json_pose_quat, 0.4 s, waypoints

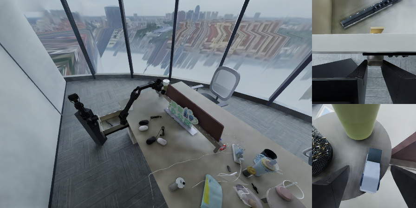R 519 -625 170, 56 -34 -76, -52 -85 0, 64. L -34 102 -142, 31 -24 -92, -66 -75 -3, 18. Camera -640 -915 991, 72 23 -66, 31 -95 0
{"right": {"position": [0.519, -0.625, 0.170], "rotation": [0.097, 0.902, -0.253, 0.336], "gripper": 0.064}, "left": {"position": [-0.034, 0.102, -0.142], "rotation": [0.059, 0.914, -0.350, 0.194], "gripper": 0.018}}

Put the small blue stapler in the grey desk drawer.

{"right": {"position": [0.519, -0.625, 0.169], "gripper": 0.024}, "left": {"rotation": [0.059, 0.914, -0.350, 0.195], "gripper": 0.013}}
